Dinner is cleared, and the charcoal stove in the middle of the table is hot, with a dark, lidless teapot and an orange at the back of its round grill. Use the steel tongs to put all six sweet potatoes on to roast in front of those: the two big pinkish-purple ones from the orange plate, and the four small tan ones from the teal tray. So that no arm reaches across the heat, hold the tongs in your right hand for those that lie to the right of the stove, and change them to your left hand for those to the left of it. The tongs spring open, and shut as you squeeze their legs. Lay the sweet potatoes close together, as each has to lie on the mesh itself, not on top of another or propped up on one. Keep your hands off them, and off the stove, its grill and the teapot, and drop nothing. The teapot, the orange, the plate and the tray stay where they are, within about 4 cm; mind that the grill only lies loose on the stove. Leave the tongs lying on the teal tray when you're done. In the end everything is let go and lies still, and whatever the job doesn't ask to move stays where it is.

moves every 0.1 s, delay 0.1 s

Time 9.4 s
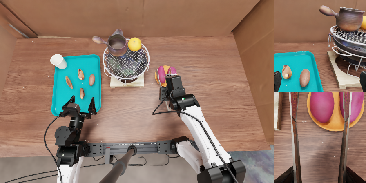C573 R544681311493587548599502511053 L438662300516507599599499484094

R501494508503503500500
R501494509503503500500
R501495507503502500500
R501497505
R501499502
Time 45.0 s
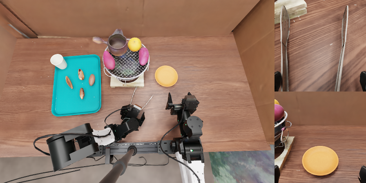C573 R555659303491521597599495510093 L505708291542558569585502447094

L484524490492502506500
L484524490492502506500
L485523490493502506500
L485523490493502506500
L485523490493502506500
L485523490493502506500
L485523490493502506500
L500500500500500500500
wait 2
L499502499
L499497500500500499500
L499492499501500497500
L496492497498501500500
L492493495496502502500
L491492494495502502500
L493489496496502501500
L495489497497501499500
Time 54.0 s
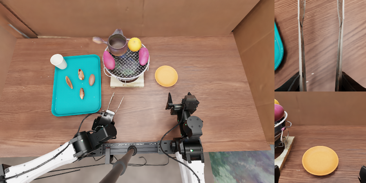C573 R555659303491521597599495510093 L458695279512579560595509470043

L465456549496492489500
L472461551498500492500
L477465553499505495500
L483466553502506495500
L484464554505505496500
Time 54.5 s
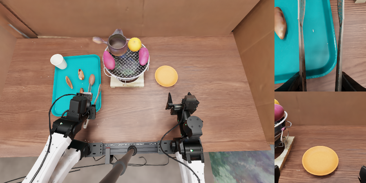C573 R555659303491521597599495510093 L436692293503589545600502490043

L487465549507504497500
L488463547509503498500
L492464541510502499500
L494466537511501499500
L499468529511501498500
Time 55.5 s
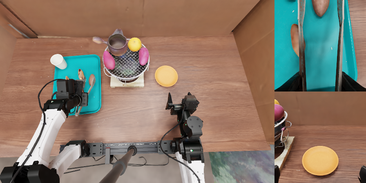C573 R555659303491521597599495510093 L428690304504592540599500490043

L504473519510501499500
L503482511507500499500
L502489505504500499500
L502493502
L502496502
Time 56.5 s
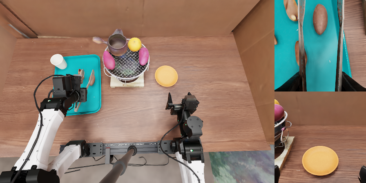C573 R555659303491521597599495510093 L429683310505588548599500490043

L499527499495500500500
L499539495491500501500
L499546490489500501500
L499548487487500501500
L498542487489500501500
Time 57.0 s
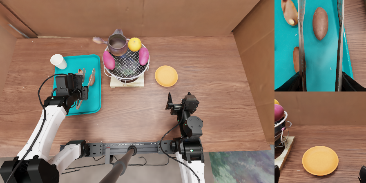C573 R555659303491521597599495510093 L429688313505587548599500490043

L498537487490500501500
L498531486491500502500
L498528486491500502500
L498524486492500502500
L498522486493500502500
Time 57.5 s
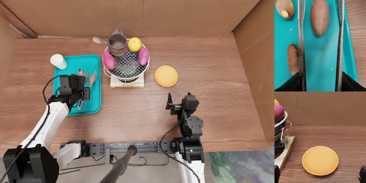C573 R555659303491521597599495510093 L429694313505590544599499490043

L498520486493500502500
L498520486493500501500
L498520486493500501500
L498520486493500501500
L498517488494500502500
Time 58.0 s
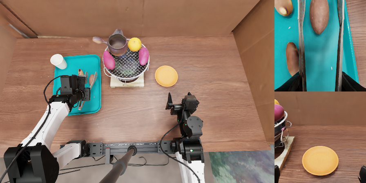C573 R555659303491521597599495510093 L429697311506591541599499489043

L498509493497500501500
L498504497
L498502499
L498501500
hold
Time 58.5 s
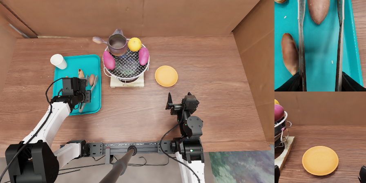C573 R555659303491521597599495510093 L429699309505592539599499489043

hold
L499500500500500501460
L499500500500499500460
L499500500500500500469
L500500500500500500469
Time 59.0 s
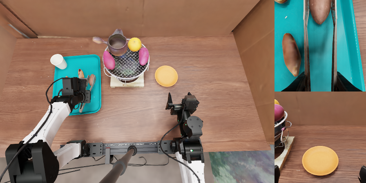C573 R555659303491521597599495510093 L429700309505592539599499489032

L500500500500500500469
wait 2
L500488498505500500490
L501477496509500500490
L502456495513501500490
L503438497515501499490
L510423497511505499490
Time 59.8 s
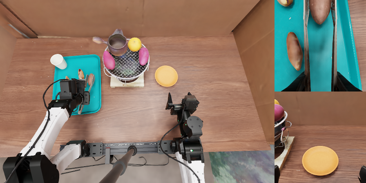C573 R555659303491521597599495510093 L429692305504589544599501489032

L516409502509508499490
L522399508510511499490
L526397506510512498490
L528401501508513498490
L528404500507513498490
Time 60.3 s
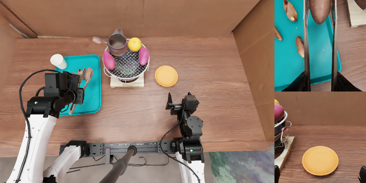C573 R555659303491521597599495510093 L435658302508589544598502479032

L531416504505514497490
L534426508505516497490
L539446516503518497490
L542461521502521497490
L544480527500522498490
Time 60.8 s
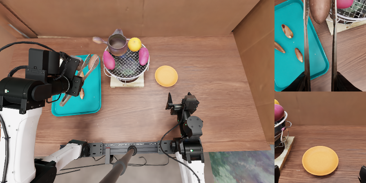C573 R555659303491521597599495510093 L447633307516590541591503460032

L545492530500523498490
L543502530500522498490
L541506528500521497490
L537503525501519496490
L534499522502518496490
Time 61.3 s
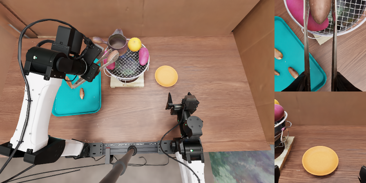C573 R555659303491521597599495510093 L461640319523593530579500438032

L528495517503514496490
L524492512503512495490
L517489506504508495490
L513487502504506495490
L511486499504505495490
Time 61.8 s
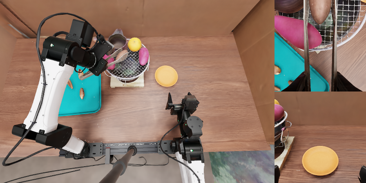C573 R555659303491521597599495510093 L466642325526593527572500430032

L511486499503504495490
L511486499503503495490
L511486499503503495490
L509490498502502496490
L505494498501502497490
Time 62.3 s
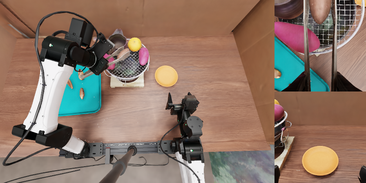C573 R555659303491521597599495510093 L468640325529592528570500429032

L502496499
L501496500
L500497500
hold
hold
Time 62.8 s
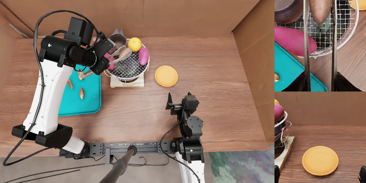C573 R555659303491521597599495510093 L470639325532591528569499427032

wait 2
L502509502499499501490
L506518506
L509529509498499503490
L509539507495499504490
L508540507494498504490
L506541508494497505490
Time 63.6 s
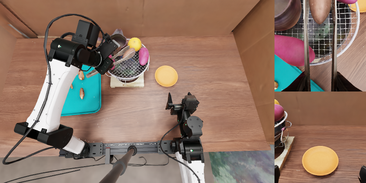C573 R555659303491521597599495510093 L474645328533590529567499426032

L504538507494496505490
L502534506495496505490
L500527504496496504490
L499523503496496504490
L498520501496496504490
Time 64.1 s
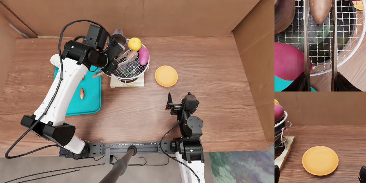C573 R555659303491521597599495510093 L477652330531591527567499426032

L497518501496497503490
L497516501497497503490
L496516501497497503490
L496516500497497503490
L496516500497497503490
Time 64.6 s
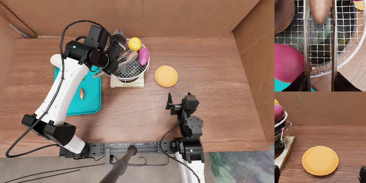C573 R555659303491521597599495510093 L477654330530592526567499426032

L497512500497497503490
L498507501498498502490
L499503501
hold
hold
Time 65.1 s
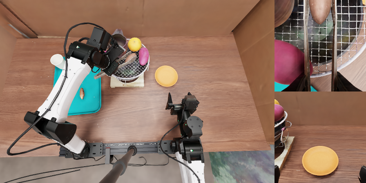C573 R555659303491521597599495510093 L476657330527593525569499428032

hold
hold
L500499499500500500514
hold
hold
L500499500501500500490
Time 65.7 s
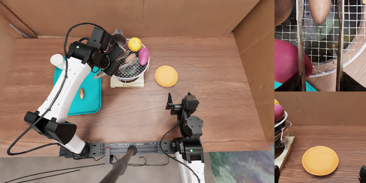C573 R555659303491521597599495510093 L476657330527593524569499428045

L500498500501500500490
L500499500501500500494
hold
hold
hold
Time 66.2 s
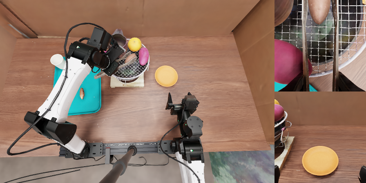C573 R555659303491521597599495510093 L476657330527593524569499428036

hold
hold
L499492497502500499500
L498484495504500498500
L496476493506500497500
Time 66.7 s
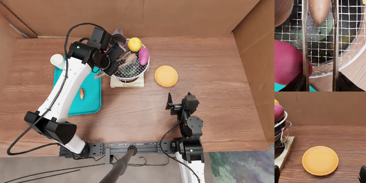C573 R555659303491521597599495510093 L476657330527593525569499428036

L495471492507500496500
L490467488509500493500
L485467484509500490500
L479465470507496490500
L474463460505492491500
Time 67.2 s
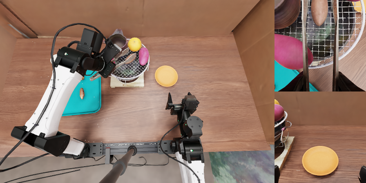C573 R555659303491521597599495510093 L472646325533588535571502429036

L471464450502486494500
L467468443499480495500
L461482452498475497500
L456495462498471499500
L450515477497468500500
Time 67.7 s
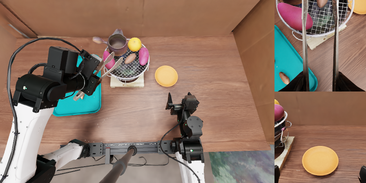C573 R555659303491521597599495510093 L462633305531585544582500443036

L446529487496466501500
L443544501496464501500
L441553509497463501500
L440561512496463501500
L440563510495464501500
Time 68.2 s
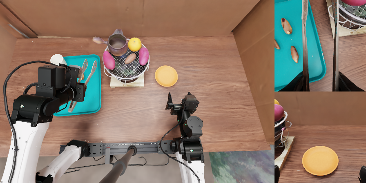C573 R555659303491521597599495510093 L440649304510586551599498484036

L443558509496466501500
L446553507496468501500
L453548506496472501500
L457546504495475501500
L464538503495478501500
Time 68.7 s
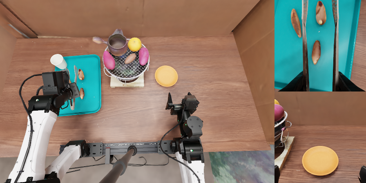C573 R555659303491521597599495510093 L418673309488587548596499528036

L468533502496481501500
L474525501497485501500
L478520498497487501500
L484513497497491501500
L488509497497494501500
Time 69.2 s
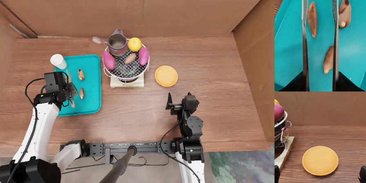C573 R555659303491521597599495510093 L410682311480588543590499543036

L491506497498496501500
L492505498498497501500
L492505497498497501500
L492505497498497501500
L494504498498498501500
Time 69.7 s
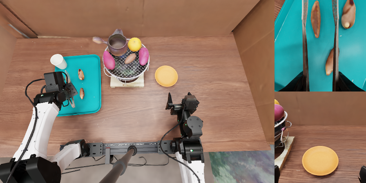C573 R555659303491521597599495510093 L409682310479588542589500545036

L496503499
L498501500
hold
hold
hold
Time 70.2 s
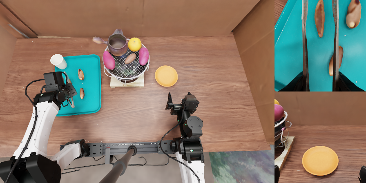C573 R555659303491521597599495510093 L408683310478589541588501547036

L500508500
L500516500499500499500
L501525497497499498500
L501528496497499498500
L502527497498499498500
L502525497498499498500
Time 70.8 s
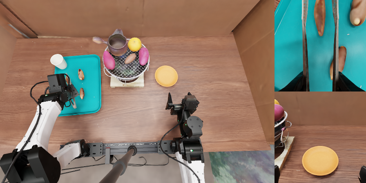C573 R555659303491521597599495510093 L407692310478589540588501547036

L502521497498500498500
L502517497
L502512498
L502509499499500498500
L502505499
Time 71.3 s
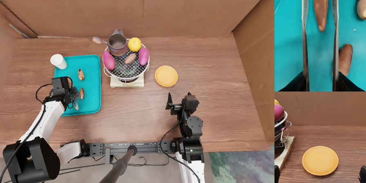C573 R555659303491521597599495510093 L407698309478590538588501548036

L503503499
L503501500
L503502500
L503501500
L503501500
L503501500
L503501500
L502501500
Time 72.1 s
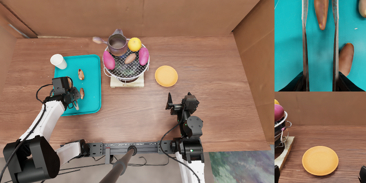C573 R555659303491521597599495510093 L407699309479590538588500548036

hold
hold
hold
hold
L500500500500500500465
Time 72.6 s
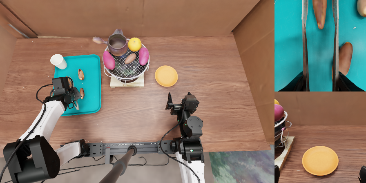C573 R555659303491521597599495510093 L408699309480590538588500548036

L500500500500500500465
L500500500500500500476
L500500500500500500476
L500500500500500500476
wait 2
L500490498504500501490
L501480497507500502490
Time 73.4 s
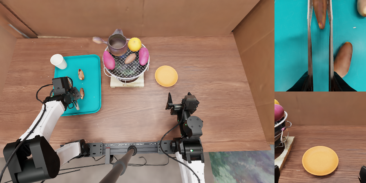C573 R555659303491521597599495510093 L408699309480590538588500548025

L504461496510501506490
L508445499512502509490
L521435500509507508490
L532428503507510506490
L540420508507513504490
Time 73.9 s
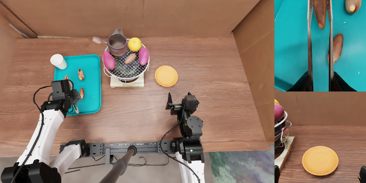C573 R555659303491521597599495510093 L415685304480589541592502540025

L543416510508514503490
L545418508508514502490
L546420506508514502490
L546423505506514501490
L546426504505514501490
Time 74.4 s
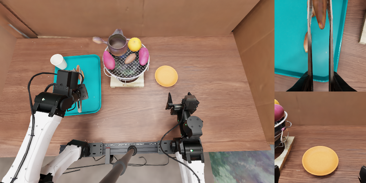C573 R555659303491521597599495510093 L437657303490589545599503516025

L547431504505513500490
L547434503505514499490
L545450502505513499490
L544464501504513499490
L540481498502512499490
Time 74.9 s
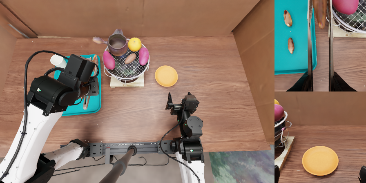C573 R555659303491521597599495510093 L458637303501590544600502493025

L538489498502511499490
L532496497502510499490
L529498497503509499490
L523498498503507498490
L518500498502506499490
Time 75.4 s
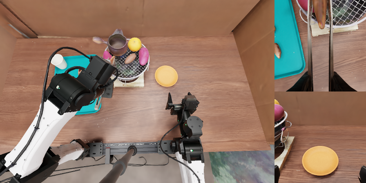C573 R555659303491521597599495510093 L471637302508590544598501479025

L511501499501503500490
L506501499
L504500499
L503498499
L503498499
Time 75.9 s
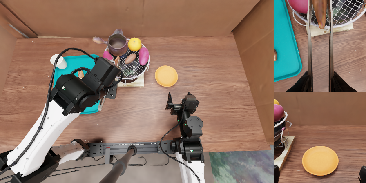C573 R555659303491521597599495510093 L473638302509590543597501477025

L503497499
L502497500
L500498500
L499498501
L499498501
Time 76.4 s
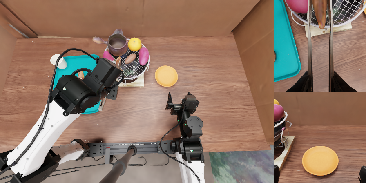C573 R555659303491521597599495510093 L475638301510589544597501476025

L499498500
L499498500
L499498500
L498498501
L499498501
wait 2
L500507505499501499490
L500516510
L500526513497502500490
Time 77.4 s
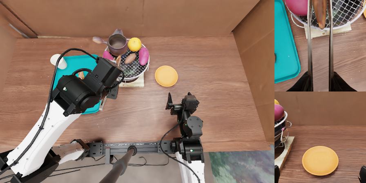C573 R555659303491521597599495510093 L476639304511588546597500477025

L498533513494503502490
L499532512494505501490
L501533512493505501490
L502531509493505501490
L502528508493505501490
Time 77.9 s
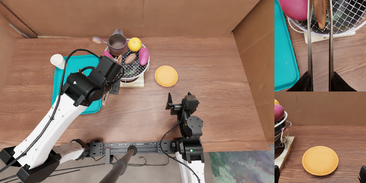C573 R555659303491521597599495510093 L475649310510589544597501476025

L501522504494504500490
L501518503495504500490
L501514501495503500490
L501511500496503500490
L501510499496502500490
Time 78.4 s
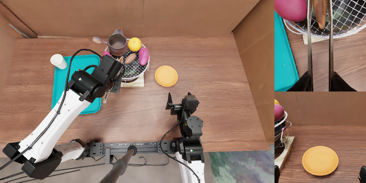C573 R555659303491521597599495510093 L475652311510590542597501474025

L500509499496502499490
L500510499496502499490
L500509499496502500490
L501508499497502500490
L501505499
L500503499
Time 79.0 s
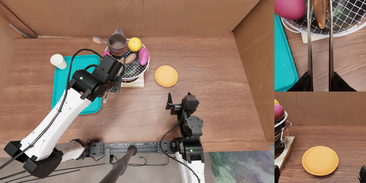C573 R555659303491521597599495510093 L475654311511591539596500473025

hold
hold
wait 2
L500500501500500500514
hold
hold
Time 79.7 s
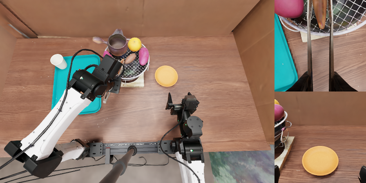C573 R555659303491521597599495510093 L475655311512592538596499472038

L500500500500500500490
L500500500500500500489
L500500500500500500494
hold
hold
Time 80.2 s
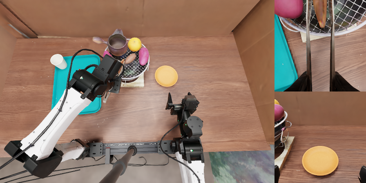C573 R555659303491521597599495510093 L475655311512592538596499472029

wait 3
L499493498502500499500
L498485496504500497500
L497478493506500496500
L496471490508500495500
L495464481512500496500
L495462474515499497500
L488468459512497499500
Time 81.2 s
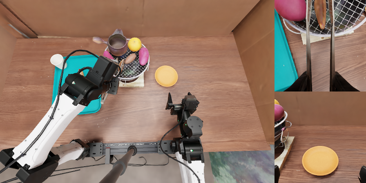C573 R555659303491521597599495510093 L475647307516587546596498470029

L480475449509494500500
L466493451505489501500
L458506458504486500500
L447526474501483500500
L442539486500483500500
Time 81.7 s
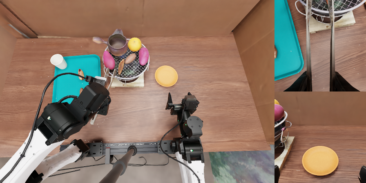C573 R555659303491521597599495510093 L465645290512585551597500476029

L439548496500483500500
L441552496498487501500
L447550495497491501500
L454547494497494501500
L463541495497497500500
